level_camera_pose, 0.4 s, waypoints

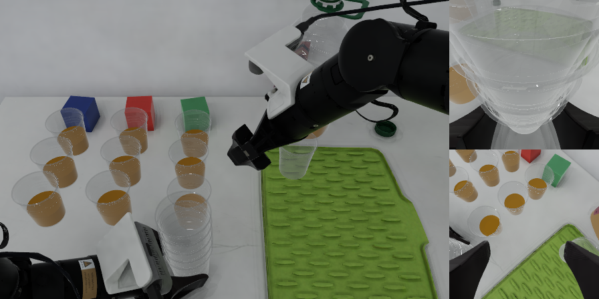R 48 354 372, -42 82 39, 67 -1 75, 86. L -50 482 254, 80 44 40, 45 0 -89, 52. Camera 511, 0 71 70, 100 0 0
R512588343458582539567499575086 L487620313580544540545500411052

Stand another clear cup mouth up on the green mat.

R493580317439579503515507599085 L487620313580544540545500411050
